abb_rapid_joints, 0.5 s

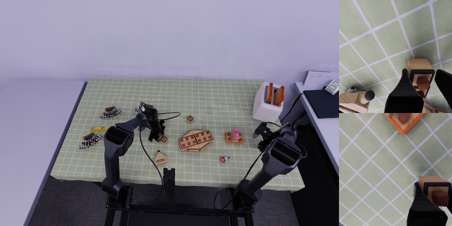R joints -40 100 -58 16 52 -96, 265 -459 46, 14 12 -98, 72 -69 2, 31. L joints -23 112 -74 -11 56 -80, 320 117 27, -8 -17 -98, 89 -46 1, 44. Camera -195 18 1016, 57 4 -82, 3 -100 -2
T_ROB_R: MoveAbsJ [-40.2,100.0,-57.9,16.2,52.5,-95.6], vmax, fine, tool0;
T_ROB_R: g_MoveTo 30.9;
T_ROB_L: MoveAbsJ [-23.3,112.0,-74.4,-11.5,56.5,-80.0], vmax, fine, tool0;
T_ROB_L: g_MoveTo 44.4;

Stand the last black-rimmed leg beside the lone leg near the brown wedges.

T_ROB_R: MoveAbsJ [-28.6,100.6,-71.3,12.3,61.1,-79.8], vmax, fine, tool0;
T_ROB_R: g_MoveTo 0.0;
T_ROB_L: MoveAbsJ [-19.1,94.3,-58.7,-20.7,53.7,-83.5], vmax, fine, tool0;
T_ROB_L: g_MoveTo 99.4;
